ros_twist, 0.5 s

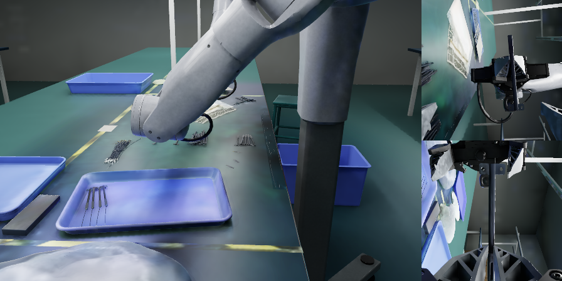R 392 35 214, 41 91 4, -1 -4 100, 3. L 364 131 192, 1 -100 -10, -10 -10 99, 83. Camera 221 1009 398, 8 -94 -34, -100 -8 -1

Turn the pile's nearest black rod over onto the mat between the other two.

right_twist: {linear: {x: 0.000, y: 0.000, z: -0.001}, angular: {x: 0.00, y: 0.00, z: 0.00}}
right_gripper: {position: 0.000}
left_twist: {linear: {x: 0.006, y: -0.054, z: 0.034}, angular: {x: -0.09, y: 0.15, z: -0.11}}
left_gripper: {position: 0.083}
